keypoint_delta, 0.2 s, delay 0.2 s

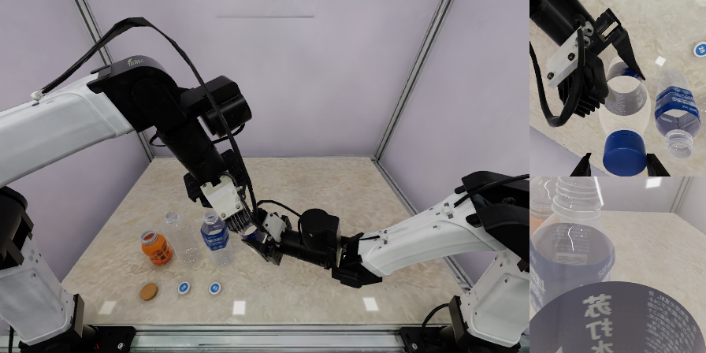R -36 430 293, -87 21 44, 40 -21 89, 56. L -67 297 279, 28 95 16, -86 32 -40, 39. Camera 574, 0 65 76, 100 0 0

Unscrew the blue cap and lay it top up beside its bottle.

R499498500507496515494503486 L503507500508496506482507493
